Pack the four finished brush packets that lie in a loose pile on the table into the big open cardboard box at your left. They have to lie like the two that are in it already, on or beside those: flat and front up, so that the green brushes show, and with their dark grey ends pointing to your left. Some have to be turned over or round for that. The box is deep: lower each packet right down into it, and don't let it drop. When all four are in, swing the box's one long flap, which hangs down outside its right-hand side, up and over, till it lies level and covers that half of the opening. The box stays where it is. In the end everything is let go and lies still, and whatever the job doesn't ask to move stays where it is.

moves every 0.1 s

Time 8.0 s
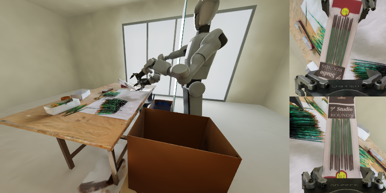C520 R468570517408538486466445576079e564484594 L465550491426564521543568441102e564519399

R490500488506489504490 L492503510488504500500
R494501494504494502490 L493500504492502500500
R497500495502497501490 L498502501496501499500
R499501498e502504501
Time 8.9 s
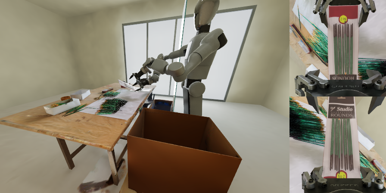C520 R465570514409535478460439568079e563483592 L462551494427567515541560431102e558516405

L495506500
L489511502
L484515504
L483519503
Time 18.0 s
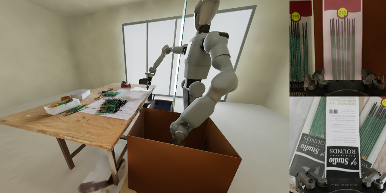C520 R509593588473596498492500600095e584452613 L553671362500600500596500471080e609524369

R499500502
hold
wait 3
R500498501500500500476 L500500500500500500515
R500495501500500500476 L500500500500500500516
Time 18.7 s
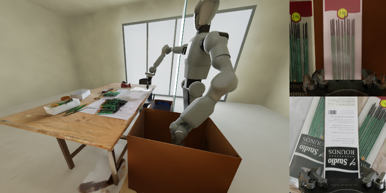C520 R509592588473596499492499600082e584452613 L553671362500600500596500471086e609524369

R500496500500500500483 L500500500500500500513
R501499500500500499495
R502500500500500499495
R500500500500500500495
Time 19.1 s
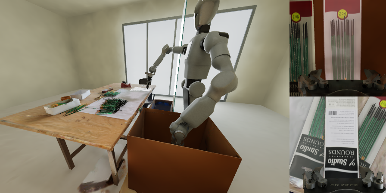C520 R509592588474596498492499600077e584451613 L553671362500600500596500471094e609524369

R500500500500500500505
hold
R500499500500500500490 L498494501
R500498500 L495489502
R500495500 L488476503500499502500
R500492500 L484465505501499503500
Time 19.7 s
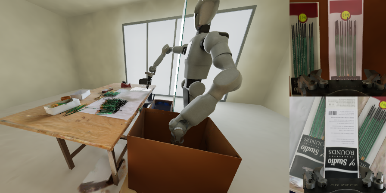C520 R509591588473596498492500600077e584450613 L551665362499600499596501472094e610520365

R500489501e500488498 L476451508502500504507
R501487501e500485497 L472442512502500505507
R500484498 L469436514502501505506
R500483496 L470436516502501505500
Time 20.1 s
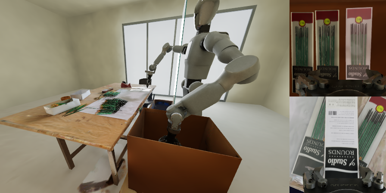C520 R509585588474596498492499600077e586446613 L540641364493600501596507472101e613507355

R499482493497499500490 L468435515502501505500
R499481491495498500490 L471436514502501505500
R498481487494497501490e505485498 L469435512502500505500e504475488
R498481483493497501490e502484496 L470435512502500505500e503478491
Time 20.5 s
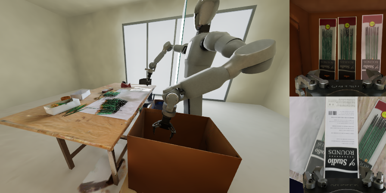C520 R508577583473596490489507599077e588442614 L527614369486599504595514473101e614495349

R498483480491496500490 L470435512502500506500
R498485476489496500490 L471435511501500505500
R496487474488496500490 L470435512501500505500
R495487470487495500490e494496495 L469435512502500505500
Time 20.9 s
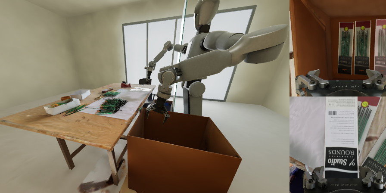C520 R508571571475592471483525595077e589440613 L516588373480598506594521473101e613486346

R495489469486494500490e490497493 L473441517506497506500
R496490469486494500490 L474445522509494507500
R496491469486494501490 L479453530514490507500e505492498
R496491466485494501490 L481458538518487508500e508491497
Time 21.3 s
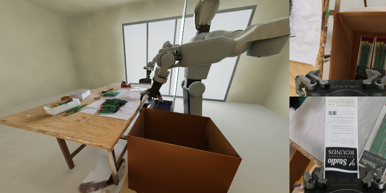C520 R507567559478585452475543587077e586441612 L506568382470594517594532486101e613481345

R496491466485494500490 L486465543521485508500
R496491467485494500490e482509491 L487467548524484508500
R495491467485494500490e480511489 L489470548524483507500
R496493468486494500490 L489470548524483508500
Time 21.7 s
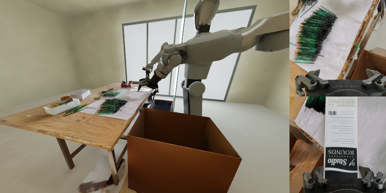C520 R505562542484569430467563570076e579446608 L499552404450577540586542528101e620480344

R496492467485494500490 L489469550525483508500
R496491466485494500490 L489468552526483508500
R495492466485494500490 L489470551526486505500
R495491465485494500490 L491474550526489502500
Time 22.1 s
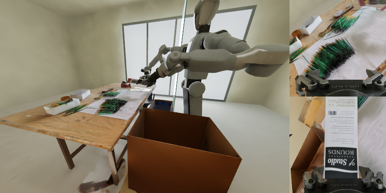C520 R504557527491551414461577550076e571455604 L493541424433554551572531562101e627502351

R495492466485494500490 L492483545525493496500e494534518
R496492465484494501490 L495491544526497491500e486525515
R496493466485494501490e485533485 L494499536525500487500
R496493467486494500490 L496506535526504483500
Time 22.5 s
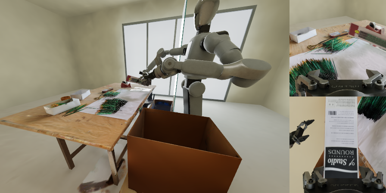C520 R503553512499530405457586527076e564466597 L492537443439541568572494569101e621514359

R495492471487495500490 L495506532526505482500e473515513
R496494473488496500490 L494508531526505482500e473512512
R496495478490497500490 L495510532525505482500
R497496480492497500490e496526488 L495510532526505481500
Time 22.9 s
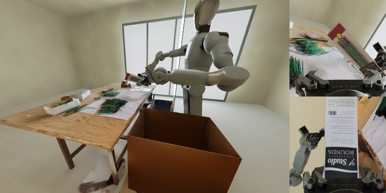C520 R502550503505515401456589511076e559475590 L491538456453527584571456555101e612521365

R497496485493497500490e499523492 L495508533526505482500e475516521
R497496487494498500490 L494509532526505482500e475512520
R498499492497499500490 L495510531525505482500
R499498495 L495510531525505481500
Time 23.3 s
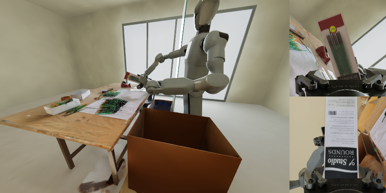C520 R501549497508508401456590503076e558482587 L489540473466499594556419520101e601529377

R499499498 L496508525521504485500
Re503507502 L496508520517503488500e483504515
Re504507502 L496505512511502491500e485496502
L498506508505501495500
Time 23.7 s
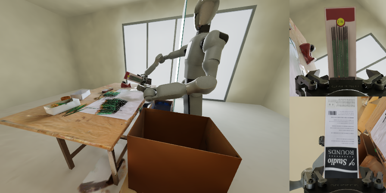C520 R501548497509507401456590503076e559484587 L488542480468484594543410499101e595532384

L499502502503500498500
Le497497498
Le497496496
hold
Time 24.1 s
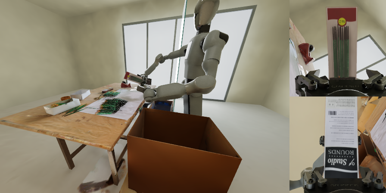C520 R501548497508507401456590503076e559484587 L488542481468483593542409497101e594532384

hold
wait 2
L498498502
L497498505
L494496514e488494499
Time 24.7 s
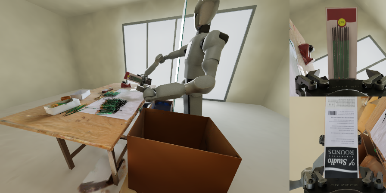C520 R501548497508507401456590503076e559484587 L487542482468483593542409497101e594532385

L492495521e484493501
L492496524
L491495524
L493496517501500500500
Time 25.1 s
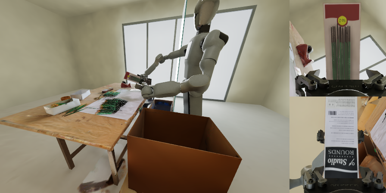C520 R501548497508507401456590503076e559484587 L484540491468483593542409497101e588531387

L496497510e489492497
L498501504500500499464e492491493
L501502502499501500464
L501501501500500500473
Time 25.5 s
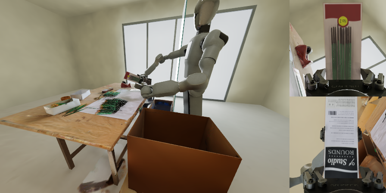C520 R501548497508507401456590503076e559484587 L482539493468482593541409497077e585529387

L501500501500500500489
L501500501500500500489
L501500501500500500489
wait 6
R500500500499500500526
R500500500499500500526
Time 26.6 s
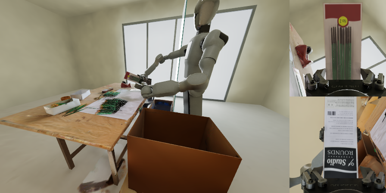C520 R501549497508507401456590503089e559484588 L483539493468482593542409497077e585529386

R503500504499500500520
R506500508499500500505 Le493491493
R511504519501500500500 L498499494e492488489
R516508527502501500500 L495498488
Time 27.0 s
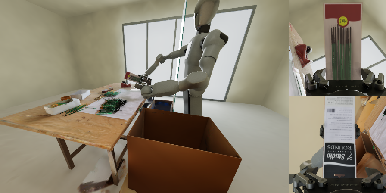C520 R504550502508508401456590504101e562483592 L483539492468482593542409497077e584526384

R516509534506504499500e527494535 L493497478498499501490
R517510537510507497500e535488542 L492496470496499502490
R510504534513512497500 L493495461491498506490
R507505530517513496500 L495493457487497510490e505470464
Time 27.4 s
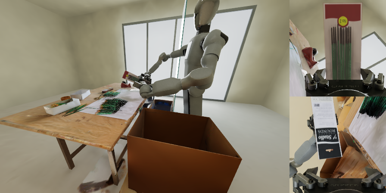C520 R508556518494527404462588527101e576476607 L480538479467490594547412506077e585520376

R506500526519514496500 L501493459481495513490e512464458
R504502525521516495500 L507496465477495515490
R505500523520516495500 L513494470476496517490
R506501523520515496500 L513494471476496517490
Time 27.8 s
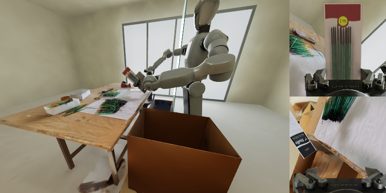C520 R507560531475558422480575563101e592464618 L482538462459515590563433539077e593505360

R505502525521515496493 L514493471476496517490
R504503525521515495493 L514494472476496517490
R503505530519514496495 L514494472476496517490
R502507536518513497500 L514494472476496516490
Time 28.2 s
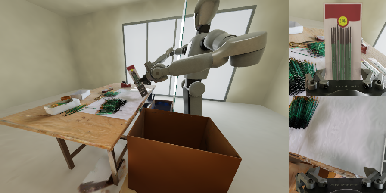C520 R508563546465580452502552586095e602459622 L486537448446535577572472563077e603488349

R501511546518513496500 L515495472475496516490
R500512549517512496500 L515495473475496517490
R499513554517512497500 L516499473477498514490e521460491
R500514555516513497500 L518504472477500511490
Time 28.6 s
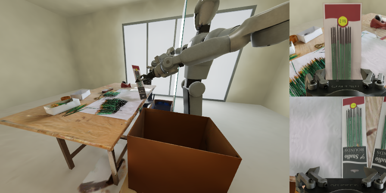C520 R508568566463591479519529594095e604457623 L489537435434546560570510570077e612472343

R500515554516513497500 L516510467477504508490
R499515555516512497500 L517516466477508503490
R499512545513509497500e494507498 L516525460476512497490
R500511537511508497500e494509499 L516528458477515494490
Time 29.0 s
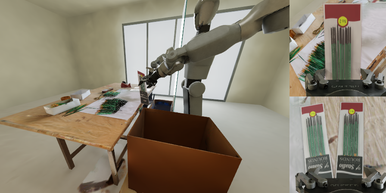C520 R508573588466594507536506593095e602458622 L497544421438562549577538550077e616461343

R499508523507506499500 L512527452477515493490
R499505513504503499500 L512529452476515492490
R499502506 L512528455477515492490
R499501502 L513529456477515491490
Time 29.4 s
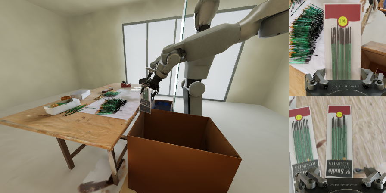C520 R508575595468594516541499591095e600459622 L503558399459586531591540509077e614466343

L514530458478515492490
L515531462480515492490
L520538467483512492490
L523543473487510492490e498520503
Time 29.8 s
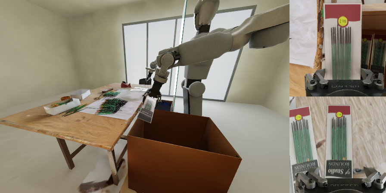C520 R508575595469594516541499591095e600459622 L509572382472596510593529479077e610475344

L530552481492507492490e501518503
L531556487496503493490
L534560488498502493490
L536563491499501493490
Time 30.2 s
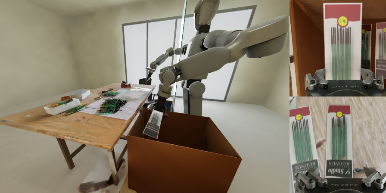C520 R508576595469594516541499591095e600459622 L520595376480598504594520472077e611482345

L537564489499500493490
L537563491500500494490
L536563489499500494490
L537563489499500493490e505534511
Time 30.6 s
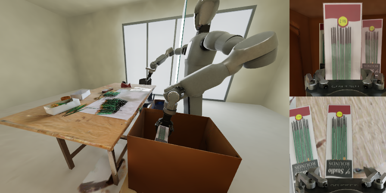C520 R508576595469594516541499591095e600459622 L533620373487599503595513471077e612492348

L537563489499500493490e506536514
L536562488499499494490
L534560488499499494490
L535559488499500493490
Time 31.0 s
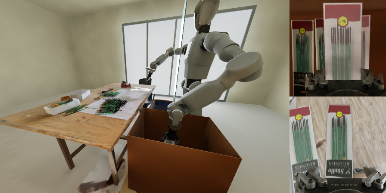C520 R508576595469594516541499591095e600459622 L546645369495600501595505471077e613507355

L529549489499500494490
L524540489499499496490
L515526492
L512516495
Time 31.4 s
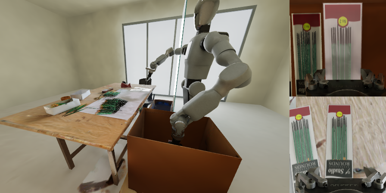C520 R508576595469594516541499591095e600459622 L553659366499600499596501471077e612515360

L506507497
L504502499
L503500501
L503500501
L502500501
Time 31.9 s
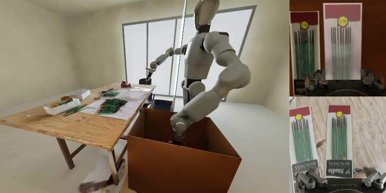C520 R508576595469594516541499591095e600459622 L554661365499600499596501472077e612516361

L502500501
hold
hold
hold
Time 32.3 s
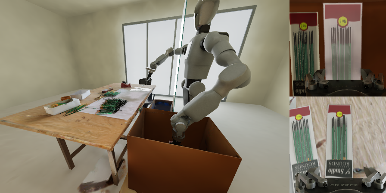C520 R508576595469594516541499591095e600459622 L554661366499600500596501471077e612516361

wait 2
R498506500500500502500 L501503500
R496511501501500503500 L501506500
R495525503502500504500 L501512502
R491534502503500505500 L500517502
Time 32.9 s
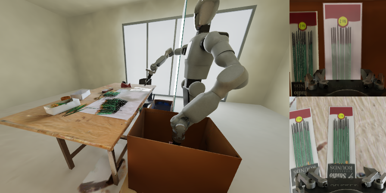C520 R505582595463591517541500591095e598461621 L554664366499600500596501471077e611518362

R497535503503501503500 L501517501
R499530502e490517496 L501516499
R499520502e496514498 L500512498
R499512501 L500509499
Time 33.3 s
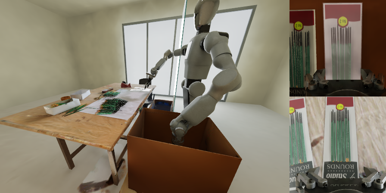C520 R505593596462591519542499591095e593467619 L554670366499600500596501471077e610522366

R497504500 L500505499
R498502500 L501503500
R498500500
hold
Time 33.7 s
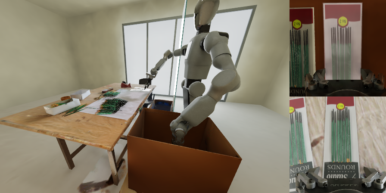C520 R505594596462590519542499591095e593467619 L555671366499600500596501472077e609522367

L500501502
L499501502
hold
hold
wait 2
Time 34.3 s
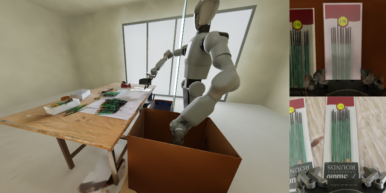C520 R505594596462590519542499591095e593467619 L554671366499600500596501471077e609523367

R499498500500500500476 L500500500500500499518
R500497500500500500476 L500500500500500499518
R501498500500500500483 L500500500500500500515
R502501499500500500492 L501500500500500500505
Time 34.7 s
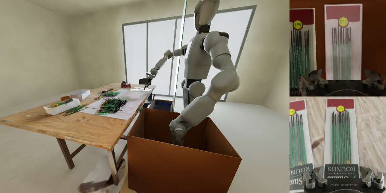C520 R504593596461590519542499591080e593467619 L554671366500600500596500471094e609523367

R502501500500500500492
R502501500500500500492
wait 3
R501498500500500499486 L497495500
R501496500 L495489501501500501500
